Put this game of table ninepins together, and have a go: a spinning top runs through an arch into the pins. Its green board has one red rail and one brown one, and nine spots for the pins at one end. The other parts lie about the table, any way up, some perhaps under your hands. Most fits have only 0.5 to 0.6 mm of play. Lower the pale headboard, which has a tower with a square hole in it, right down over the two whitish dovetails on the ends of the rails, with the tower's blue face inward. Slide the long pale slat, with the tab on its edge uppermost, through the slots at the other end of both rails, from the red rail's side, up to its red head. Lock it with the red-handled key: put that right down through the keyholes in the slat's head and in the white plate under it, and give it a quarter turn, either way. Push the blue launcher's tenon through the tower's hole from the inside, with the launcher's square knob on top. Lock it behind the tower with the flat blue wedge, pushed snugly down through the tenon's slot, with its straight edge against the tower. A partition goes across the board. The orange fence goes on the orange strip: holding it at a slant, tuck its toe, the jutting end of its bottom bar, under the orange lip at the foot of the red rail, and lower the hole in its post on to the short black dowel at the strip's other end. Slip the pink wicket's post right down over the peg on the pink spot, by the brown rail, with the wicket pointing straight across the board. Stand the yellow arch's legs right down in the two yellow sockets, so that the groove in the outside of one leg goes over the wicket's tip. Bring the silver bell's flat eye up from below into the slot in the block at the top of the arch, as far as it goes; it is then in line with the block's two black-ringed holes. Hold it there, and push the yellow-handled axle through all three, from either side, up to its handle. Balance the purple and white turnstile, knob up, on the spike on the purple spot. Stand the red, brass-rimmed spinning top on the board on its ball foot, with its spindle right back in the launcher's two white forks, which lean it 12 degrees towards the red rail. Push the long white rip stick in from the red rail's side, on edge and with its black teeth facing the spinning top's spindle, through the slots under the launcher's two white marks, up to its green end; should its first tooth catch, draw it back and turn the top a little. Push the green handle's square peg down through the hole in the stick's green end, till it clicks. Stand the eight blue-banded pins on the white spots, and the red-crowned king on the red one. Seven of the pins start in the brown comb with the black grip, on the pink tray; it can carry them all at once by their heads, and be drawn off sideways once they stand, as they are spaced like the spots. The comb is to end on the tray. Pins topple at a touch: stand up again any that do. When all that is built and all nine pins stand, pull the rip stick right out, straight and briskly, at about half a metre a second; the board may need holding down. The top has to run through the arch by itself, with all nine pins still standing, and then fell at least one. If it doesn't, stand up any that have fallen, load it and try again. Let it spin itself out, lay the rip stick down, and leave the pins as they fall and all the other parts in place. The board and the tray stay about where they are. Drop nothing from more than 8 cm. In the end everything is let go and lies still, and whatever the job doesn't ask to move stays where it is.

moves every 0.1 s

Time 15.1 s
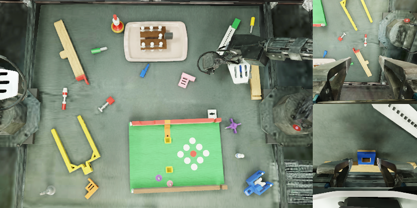C579 R580712320538592501503499400052 L426635279500600499600500502050

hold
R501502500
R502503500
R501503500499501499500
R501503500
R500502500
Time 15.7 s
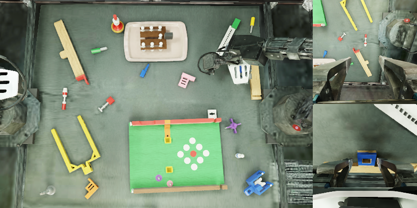C579 R581713320539592500503498400052 L426635279500600499600500502050

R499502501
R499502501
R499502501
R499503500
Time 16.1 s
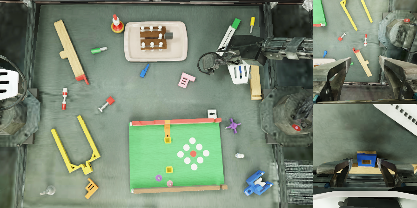C579 R581714320539592500502498400052 L426635279500600499600500502050

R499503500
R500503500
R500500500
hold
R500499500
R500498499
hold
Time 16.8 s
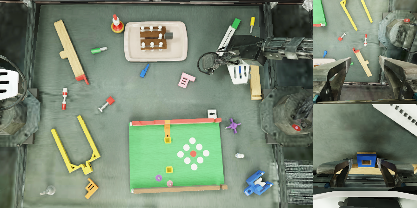C579 R581714320539592499502499400052 L426635279500600499600500502050

R499499500500500500460
R499499500500500500460
R499499500500500500462
R499499500500500500463
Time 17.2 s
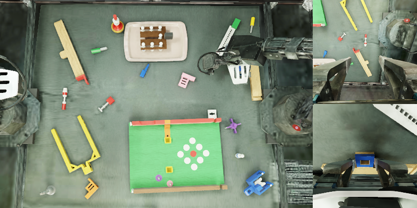C579 R581714320540592499502498400038 L426635279500600499600500502050

R499499500500500500463
hold
R499499501
R499499501
R498499501
R498499501
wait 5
R495482503502499502490
R490465505503499504490
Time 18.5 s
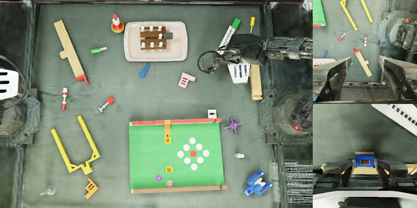C579 R580710321539592500501500400038 L426635279500600499600500502050

R477457497501496509490
R466457489498493513490
R460468483496491515490
R460479482496492515490
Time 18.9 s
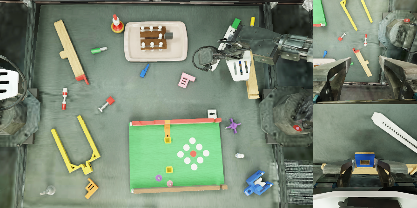C579 R569697317524597500508498400038 L426635279500600499600500502050

R464486483497493513490
R464488482497493514490
R461489482497492515490
R462490483497493514490
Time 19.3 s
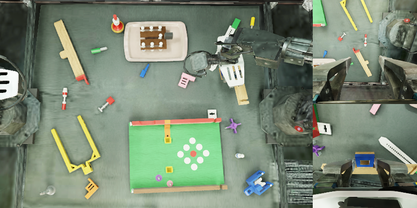C579 R558693311509600497517495402038 L426635279500600499600500502050

R462490481497493514490
R461489479497493515490
R462489479497493515490
R462489479497493515490
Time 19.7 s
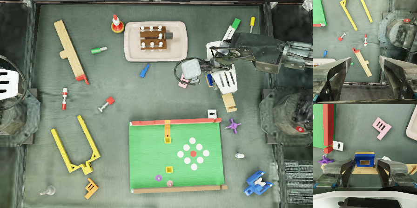C579 R546690304493600493525495403038 L426635279500600499600500502050

R461488478497494516490
R461487477497494516490
R461489475497494515490
R461490474496495514490
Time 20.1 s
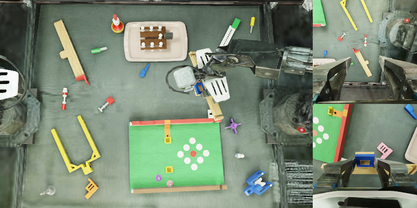C579 R534687296477597488533496406038 L426635279500600499600500502050

R462492474496495514490
R463491473496495514490
R464488473496496514490
R464486472496497514490
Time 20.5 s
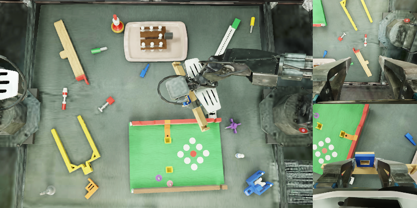C579 R523684287463591481538497408038 L426635279500600499600500502050

R473489481498498510490
R474489481498498511490
R471486477497498513490
R466484473496498515490
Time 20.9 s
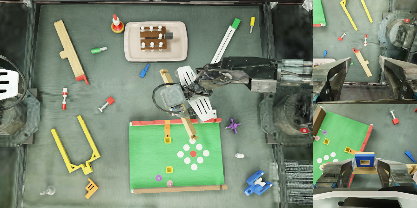C579 R515680280452585478541499409038 L426635279500600499600500502050

R475488479497499510490
R475487480497500510490
R472485477496501512490
R468481472496501515490
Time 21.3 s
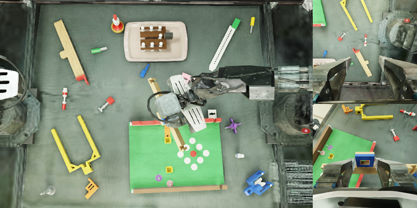C579 R507676272442577474541500409038 L426635279500600499600500502050

R476486478497500511490
R476486478497501510490
R474485476496503512490
R470482470496503514490
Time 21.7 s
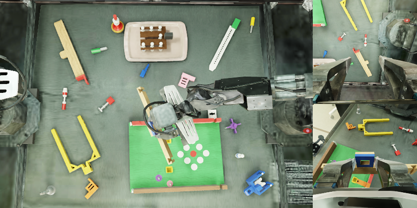C579 R499671264432568472539502408038 L426635279500600499600500502050

R478486477497502511490
R478488477496505510490
R474487475495508512490
R474487471495508513490
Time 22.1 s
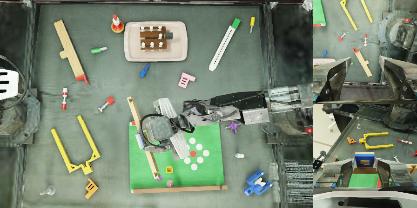C579 R492668255422557474533502406038 L426635279500600499600500502050

R474492468495511514490
R474499469496515514490
R481514474498516511490
R489525480499515508490
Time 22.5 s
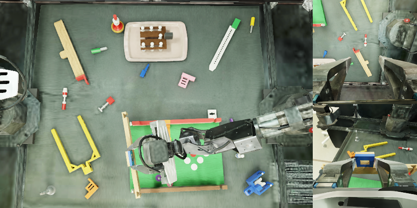C579 R485670245412545485517502402038 L426635279500600499600500502050

R495528488500513506490
R498529495501509504490
R500527500501506503490
R501524502501503502490
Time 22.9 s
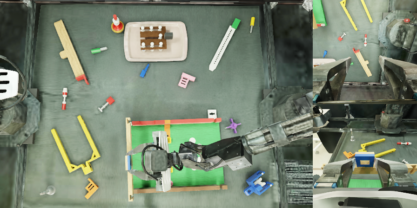C579 R483680243409541495506501400038 L426635279500600499600500502050

R501518501502502502490
R501511500
R502510499
R502510499
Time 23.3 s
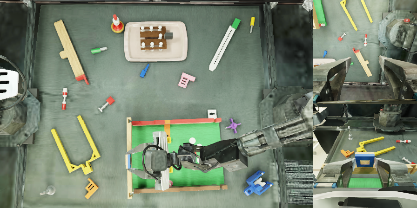C579 R483684244409540497504502400038 L426635279500600499600500502050

R503511499
R503511499500500500490
R503510499
R502510499
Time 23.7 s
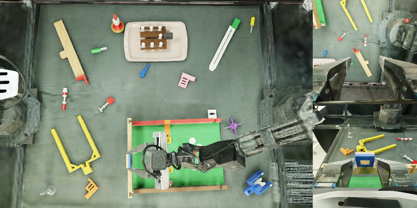C579 R483687244409540497504501400038 L426635279500600499600500502050

R502507499
R502504499
R503502499
R503501499
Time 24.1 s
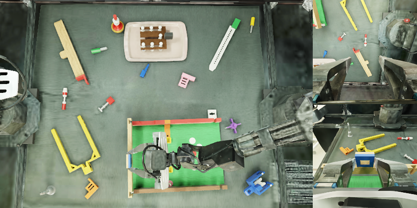C579 R483688244409541497504502400038 L426635279500600499600500502050

R503502499
R502501499
hold
hold
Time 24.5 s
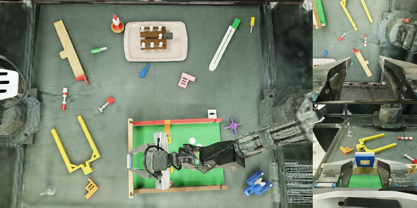C579 R483688243408540497504502400038 L426635279500600499600500502050

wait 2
R499502502499500501490
R497504503499499501490
R497506503
R498505504500500501490
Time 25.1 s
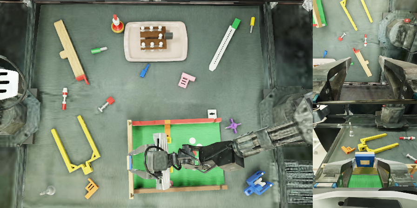C579 R483689243408539495506501400038 L426635279500600499600500502050

R498504504
R499502505
R499501505
R499502505
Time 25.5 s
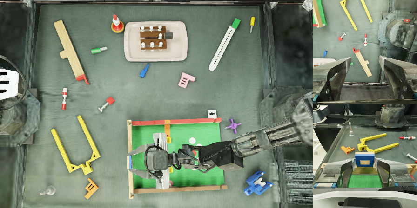C579 R483690243408539495505501400038 L426635279500600499600500502050

R499502504
R499502504
R499502504
R499501502
hold
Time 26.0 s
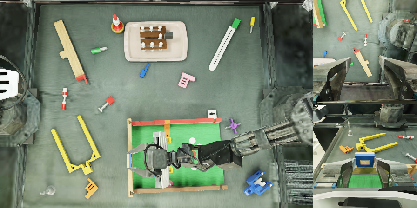C579 R483691244408539496505501400038 L426635279500600499600500502050

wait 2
R500500500
R500502500
R500506500
R500509500
R501510501
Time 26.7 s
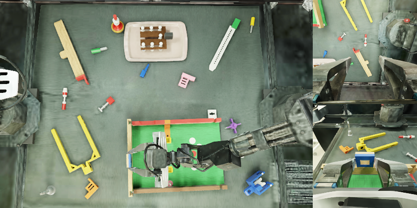C579 R482692244408538496504500400038 L426635279500600499600500502050

R501510500
R502511500
R502514500
R500500500500500500490
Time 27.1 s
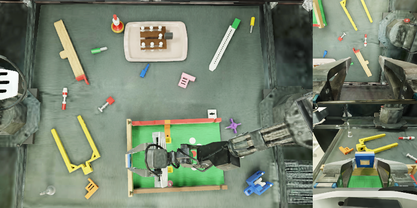C579 R482692244407536496504500400038 L426635279500600499600500502050

R500500500
hold
hold
R501499501
R502496501500500498490
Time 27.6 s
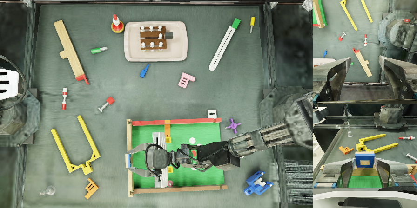C579 R482692244407537496504501400038 L426635279500600499600500502050

R502492502499500498490
R501491501
R501494501
R501498500500500500490
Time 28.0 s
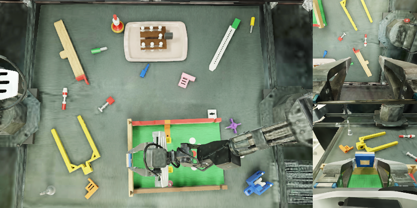C579 R483692244408539496505500400038 L426635279500600499600500502050

R501501500
R501504500500500499490
R501506500
R502509500
R502510500
R502510500
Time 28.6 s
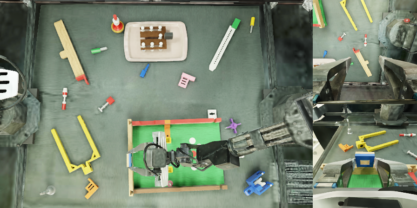C579 R483694244408539496505500400038 L426635279500600499600500502050

R502509500
R501509500
R502510500
R502509500
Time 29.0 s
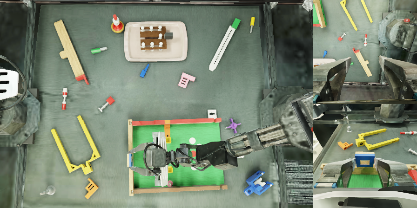C579 R483697244408539496505500400038 L426635279500600499600500502050

R501508500
R502509500
R502508500
R502509501
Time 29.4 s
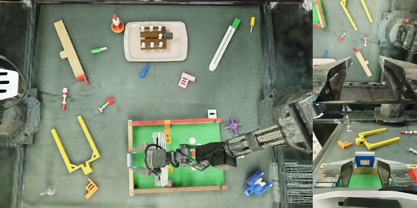C579 R483698244408538496505501400038 L426635279500600499600500502050

R502508501
R501507501
R502507501
R501506501
R502507501
R501506501
R502507501
R502507501
R501506501
R502507501
R502506501
R501504500
R500503500
R501504500
R501505500
R501507500
R501507500
R501506500
R501506500
R501506500
R501506500
R501506500
R501506500
R501506500
R501503500
R500500500
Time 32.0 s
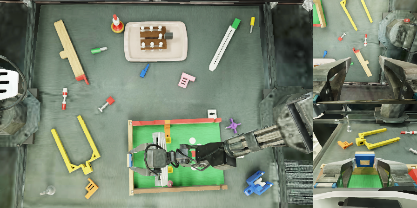C579 R483698244408538496505501400038 L426635279500600499600500502050

R500498501499500499490
R500494501
R500494501
R500497501
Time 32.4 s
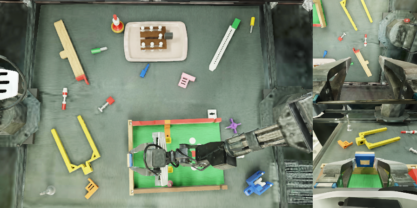C579 R483698244408539495505501400038 L426635279500600499600500502050

R501501500
R501504501
R501507501500500499490
R501508501
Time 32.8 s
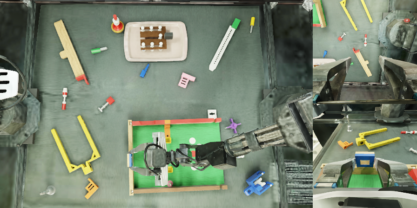C579 R483698244408538495505500400038 L426635279500600499600500502050

R502508501
R501506501
R501507501
R501507501
R501507501
R502508502
R502508501
R501506501
R502508501
R501507501
R502508502
R502508501
R501506501
R500503501
R500502501500500499490
R500500501
R500500501500500500514
R500500501500500500514
R500501501500500500512
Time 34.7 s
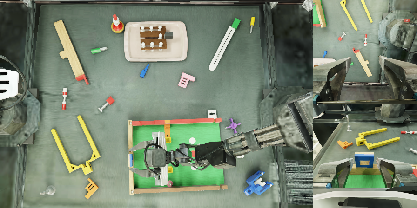C579 R482698244408538495505500400049 L426635279500600499600500502050

hold
hold
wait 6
R508485497500499500500 L505510505499487502500
R516469494499498501500 L510520510499473503500
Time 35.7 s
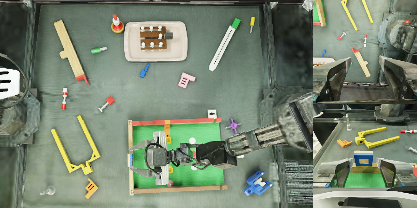C579 R484697245408539495505500400050 L427636280500600499599501510050

R514452492490498498500 L513524513498464503500
R510446489480498494500 L512522514499462502500
R512451489474498487500 L511519514499462500500
R513454490472498483500 L510519513499462500500
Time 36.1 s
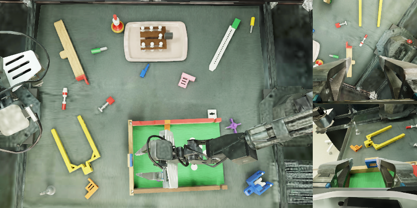C579 R490683241414548483505475403050 L431643285499600496584503554050

R518454493473500480500 L510519514498462500500
R524454496475501477500 L509519515498462500500
R532454504479504476500 L508519515498462499500
R538454510482506474500 L508518515498461499500
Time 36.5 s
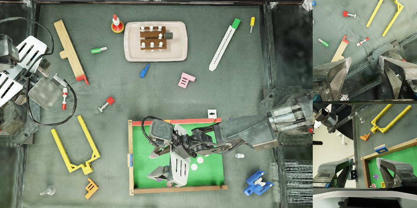C579 R500670241431566470487448416050 L434649290502600494549504587050

R542457517486509475500 L507518516498462500500
R544459522489511476500 L507518517498461500500
R546462525493514477500 L505519517498462500500
R547465528495515478500 L504519517498462500500
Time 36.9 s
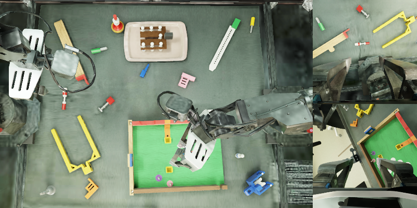C579 R516658249450582470456447428050 L436655295505600493503507600050

R547467528497516480500 L503519517497462500500
R547469530499517481500 L503519518497462500500
R548470530500519482500 L502518518497461500500
R549471529501519483500 L501518518498461500500
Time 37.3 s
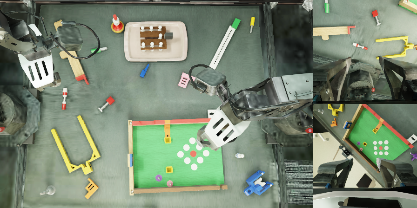C579 R534649260466592479428460443050 L436661301508599492457511589050

R549472529502520484500 L500518518497462500500
R550473528503521484500 L500519518497462500500
R550474527503522485500 L499518519497461500500
R551474526503522486500 L498518518497462500500
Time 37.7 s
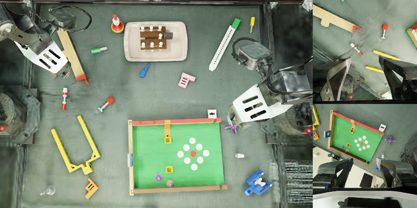C579 R551641270481598490409478465050 L436667306512599492420514558050

R551475524504522486500 L497518519497462500500
R551476522504522486500 L496519518497462500500
R544483518504521486500 L495518519497462500500
R539489515504519486500 L494518518496462500500
